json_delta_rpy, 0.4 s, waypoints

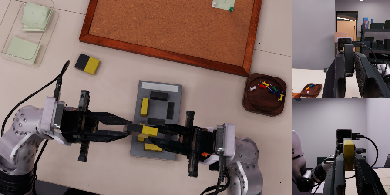R 234 -31 241, -7 87 48, 99 10 -4, 12. L 229 19 255, 11 -92 37, -99 -10 3, 12. Camera 143 -37 844, 23 5 -97, 23 -97 0

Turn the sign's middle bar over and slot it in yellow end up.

{"right": {"position": {"x": 1.3, "y": -0.7, "z": -0.7}, "rotation": {"roll": -0.3, "pitch": 0.5, "yaw": -0.3}, "grip": 0.03}, "left": {"position": {"x": -0.4, "y": 1.2, "z": 0.1}, "rotation": {"roll": 0.0, "pitch": 0.0, "yaw": -0.6}, "grip": 0.35}}
